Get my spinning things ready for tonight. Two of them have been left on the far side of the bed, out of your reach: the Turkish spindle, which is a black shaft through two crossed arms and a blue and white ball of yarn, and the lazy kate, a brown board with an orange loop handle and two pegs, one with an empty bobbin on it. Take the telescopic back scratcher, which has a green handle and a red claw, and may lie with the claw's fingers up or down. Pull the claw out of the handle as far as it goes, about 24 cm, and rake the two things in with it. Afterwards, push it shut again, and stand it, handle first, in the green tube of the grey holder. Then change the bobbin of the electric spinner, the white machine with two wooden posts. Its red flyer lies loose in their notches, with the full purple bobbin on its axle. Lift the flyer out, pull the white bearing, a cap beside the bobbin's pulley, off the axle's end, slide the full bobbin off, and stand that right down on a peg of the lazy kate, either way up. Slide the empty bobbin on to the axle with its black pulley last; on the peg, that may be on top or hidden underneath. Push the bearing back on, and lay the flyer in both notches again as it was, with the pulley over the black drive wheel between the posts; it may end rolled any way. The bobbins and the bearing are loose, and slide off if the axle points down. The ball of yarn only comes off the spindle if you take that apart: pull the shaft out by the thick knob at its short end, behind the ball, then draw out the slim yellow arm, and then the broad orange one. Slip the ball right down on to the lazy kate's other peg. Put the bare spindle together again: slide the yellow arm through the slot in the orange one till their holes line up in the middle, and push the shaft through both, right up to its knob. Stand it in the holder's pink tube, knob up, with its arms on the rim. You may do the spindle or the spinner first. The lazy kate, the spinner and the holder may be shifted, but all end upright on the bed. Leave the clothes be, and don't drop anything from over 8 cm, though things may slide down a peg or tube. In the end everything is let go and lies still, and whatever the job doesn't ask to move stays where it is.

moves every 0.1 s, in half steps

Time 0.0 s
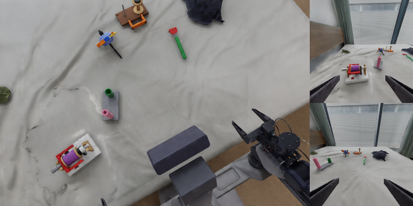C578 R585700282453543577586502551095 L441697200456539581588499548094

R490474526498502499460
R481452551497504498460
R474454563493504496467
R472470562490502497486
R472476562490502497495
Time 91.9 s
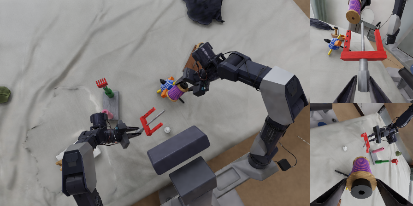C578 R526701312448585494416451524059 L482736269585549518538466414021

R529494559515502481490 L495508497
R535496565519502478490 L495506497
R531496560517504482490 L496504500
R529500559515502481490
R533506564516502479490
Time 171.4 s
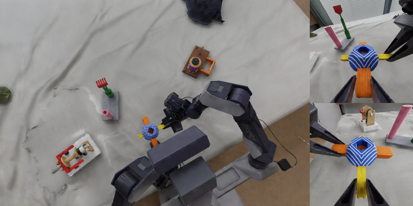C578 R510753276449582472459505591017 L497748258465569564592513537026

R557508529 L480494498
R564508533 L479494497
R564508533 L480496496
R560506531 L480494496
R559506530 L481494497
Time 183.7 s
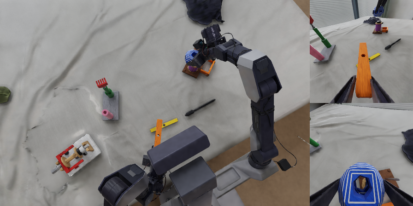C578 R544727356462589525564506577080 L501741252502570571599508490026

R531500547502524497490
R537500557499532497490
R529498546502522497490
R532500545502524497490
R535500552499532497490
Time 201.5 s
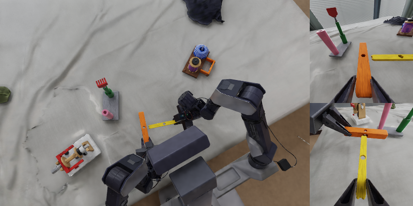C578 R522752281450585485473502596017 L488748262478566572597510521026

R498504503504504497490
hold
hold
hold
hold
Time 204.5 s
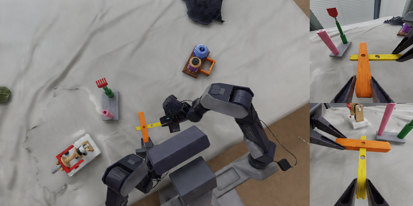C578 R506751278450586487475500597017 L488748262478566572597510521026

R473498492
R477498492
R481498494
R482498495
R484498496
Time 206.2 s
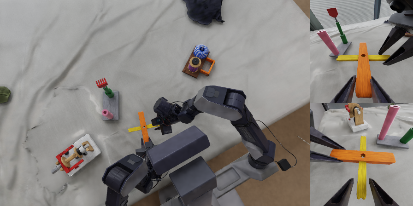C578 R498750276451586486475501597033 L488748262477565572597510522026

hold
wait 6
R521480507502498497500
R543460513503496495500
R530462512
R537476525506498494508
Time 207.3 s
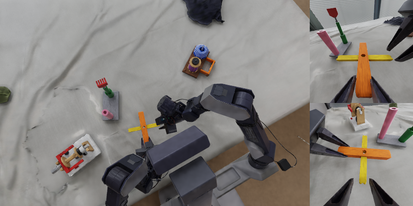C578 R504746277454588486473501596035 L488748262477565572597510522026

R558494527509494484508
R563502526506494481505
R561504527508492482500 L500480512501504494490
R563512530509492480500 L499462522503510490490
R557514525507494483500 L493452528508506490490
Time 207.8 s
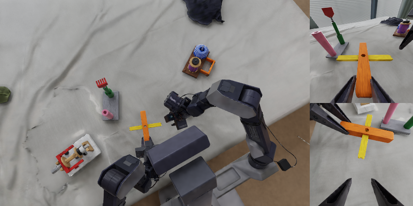C578 R519749283471595489466500594041 L488745264484567573598506516026

R557514525506494481500 L492442535509506489490
R566516525508492477500 L497438535505512487490
R555514524508492482500 L494440536507508488490
R550512521506494485500 L492448530508504490490
R545510518506494485500 L496464520506504494490
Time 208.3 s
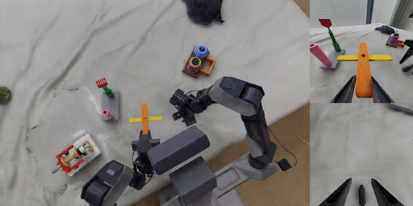C578 R532753288487599494459500591041 L488734270496565576600497508026

R543510517505496487500 L496472516505504496490
R533508514503496490500 L495476513
R526506510502498492500 L496482511504502497490
R518504508501498494500 L498490508
R519504506501498494500 L497494505
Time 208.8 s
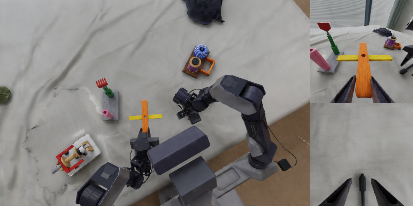C578 R539754291495600497456501590041 L488731272499564577600494506026

R518504508503498495500 L498496503
R518504505503498495500 L498496503
R516504504501498494500 L498496503
R515504506 L499496502
R510502506502498497500 L499496502
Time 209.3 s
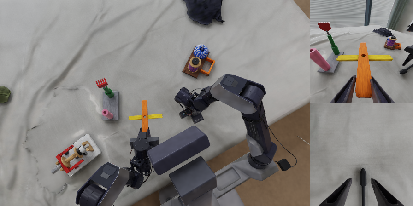C578 R542755292499600498455501589041 L488731272499564577600494506026

R507500504
hold
hold
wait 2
R499518502
R497532501499498502500
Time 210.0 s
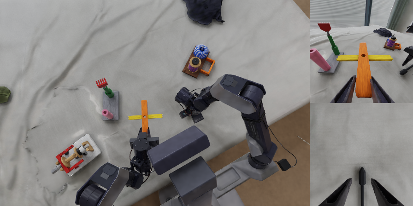C578 R542757293499600500454500589041 L488731272499564577600494506026

R500538500
R504528497
R501522498
R500520500500498500500
R500520500
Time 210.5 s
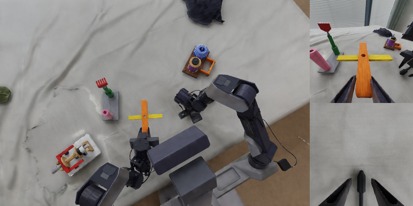C578 R542762293499600500453500588041 L488731272499564577600494506026

R501520498
R501520498
R501518498
R503516499
R503510499498498499460
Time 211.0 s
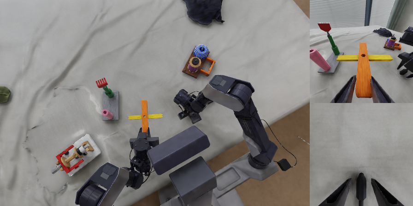C578 R542766293499600500452500588034 L488731272499564577600494506026

R501506498498498499460
R500502500499500502473
R500502500499500502482
R500502500500500500482
R500502500500500500482
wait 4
R492464498497502505490
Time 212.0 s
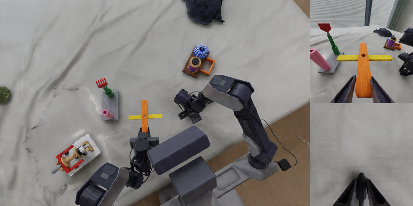C578 R542766293499600499452501588019 L488731272499564577600494506026

R486426497497504510490
R464394499496508523490
R442380502495512538490
R437384502493512542490
R440390501491512541490
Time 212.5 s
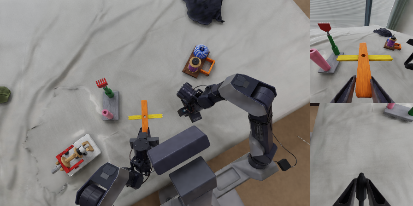C578 R533745291477597491460499591019 L488731272499564577600494506026

R439392498491510541490
R442392498489508540490
R443390496488506542490
R443392496487506541490
R443392496486504538490
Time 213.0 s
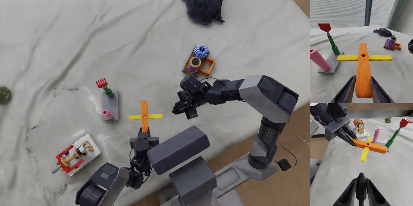C578 R519721289445582481466499594019 L488731272499564577600494506026

R441392495486502538490
R442390493485500540490
R443390491485498540490
R445390492485496540490
R443390491483494539490
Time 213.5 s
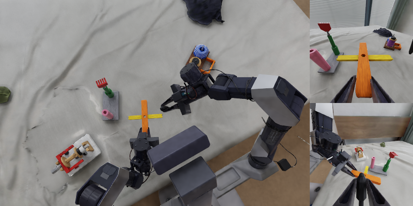C578 R505696287423556469464504593019 L488731272499564577600494506026

R443394491484492537490
R441396490485488535490
R442410489483486534490
R442426489482486533490
R447472489484486530490
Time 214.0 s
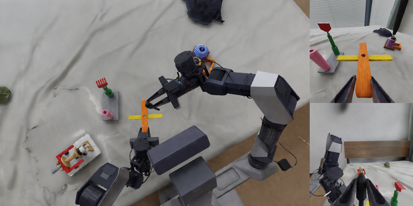C578 R491673286414523454454503589019 L488731272499564577600494506026

R454504488488486525490
R463526489489488517490
R477532492492492507490
R490528494496496503490
R494520494498498503490
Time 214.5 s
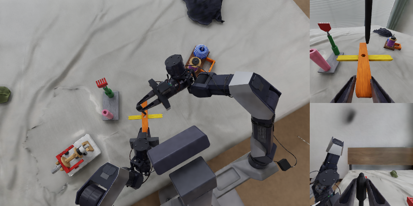C578 R484678284416510447447503585019 L488731272499564577600494506026

R497514498
R498512499497498501490
R498514499
R497514498497498501490
R497510498
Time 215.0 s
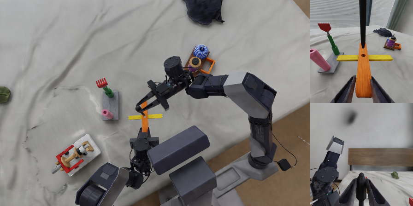C578 R483681284416508446446502584019 L488731272499564577600494506026

R498506499
hold
R503496499
R503496499
R503496499
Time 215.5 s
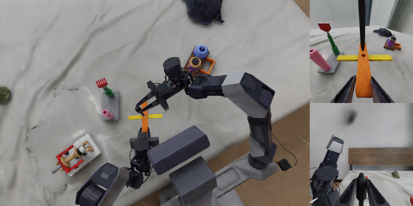C578 R483682284417508445445503584019 L488731272499564577600494506026

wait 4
R502508501499500502490
R504516505
R505524507497500501490
R505524507
R503528504
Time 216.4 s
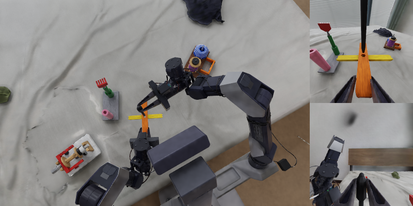C578 R484685285417506445445503584019 L488731272499564577600494506026

R500526500
R500524500
R500524500
R500526500
R500524500
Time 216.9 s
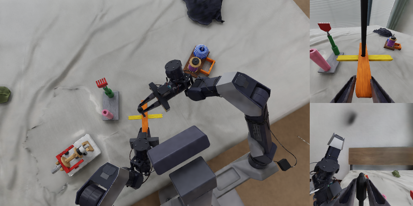C578 R485689284417505445445504583019 L488731272499564577600494506026

R499518502
R501518503
R501520503
R499520502
R499518502
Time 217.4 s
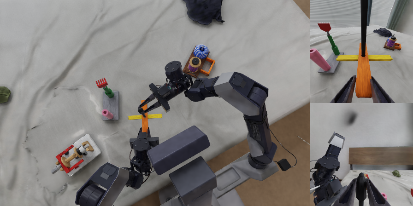C578 R485691284417505444445504583019 L488731272499564577600494506026

R499512502
R499508502
R499508502
R501508503
R499508502
R499504502
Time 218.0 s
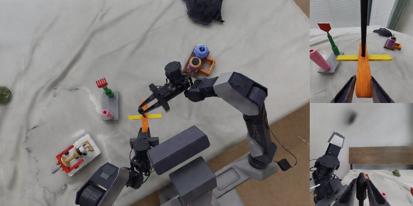C578 R485692284417505445445504583019 L488731272499564577600494506026

hold
hold
hold
R502520501498502499490
R502540501
R503556499
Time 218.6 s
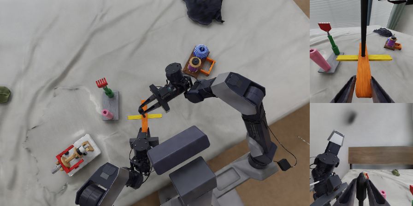C578 R485696285416505445446503584019 L487731272499564577600494506026

R504562497
R504562497
R504560497497498498490
R505560496
R505560496
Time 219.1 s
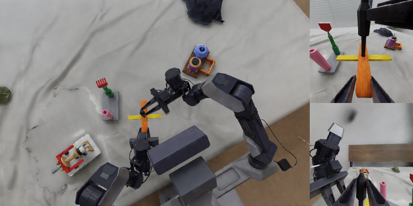C578 R485709285417504445445503584019 L487731272499564577600495506026

R502540497
R502536497
R502532497497498498490
R502534497
R502526497
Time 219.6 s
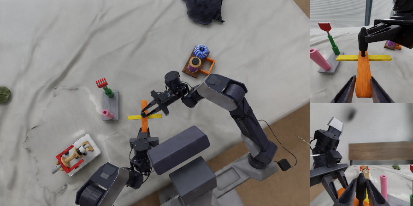C578 R486717284417505445445505583019 L487731272499564577600494506026

R502520497
R502518497
R502520497
R502522497
R502520497
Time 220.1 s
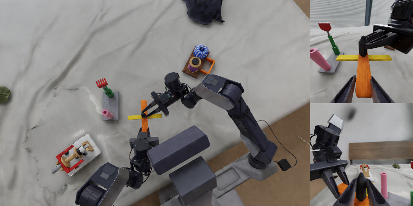C578 R486720284417505445445505583019 L487731272499564577600494506026

R502520497
R502514497
R501508498
R501506498
R501506498
R501506498
R501506498
R501506498
R501506498
R501504498
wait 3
R500502500498500499522
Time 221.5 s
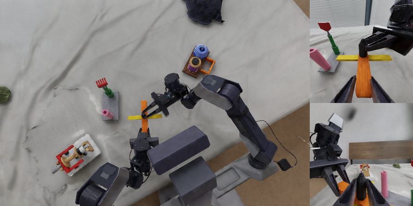C578 R486722284417505445445505583021 L487731272499564577600495506026

R500502500498500499522
R501502498498500499517
R498488499 L498510495
R497484501 L498510495
R498488499 L497510496
